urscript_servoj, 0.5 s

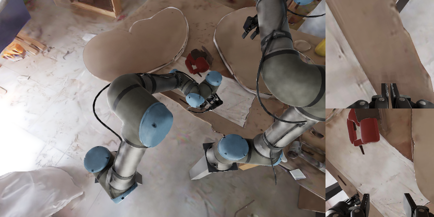R joints -101 -100 -73 -103 105 -17, 518 -474 364, -3 26 -97, 9 -96 -26, 50. L joints -140 -121 -98 -51 91 103, 304 -258 21, -1 0 -100, -45 89 0, 8. Camera -168 13 965, 46 -2 -89, -8 -100 -2
servoj([-1.7632, -1.7505, -1.2657, -1.8005, 1.8240, -0.3006]) # right
rq_move(110) # right
servoj([-2.4380, -2.1080, -1.7062, -0.8823, 1.5878, 1.8016]) # left
rq_move(232) # left

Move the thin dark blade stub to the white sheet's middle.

rq_move(109) # right
servoj([-2.4380, -2.1170, -1.7103, -0.8682, 1.5878, 1.8016]) # left
rq_move(233) # left
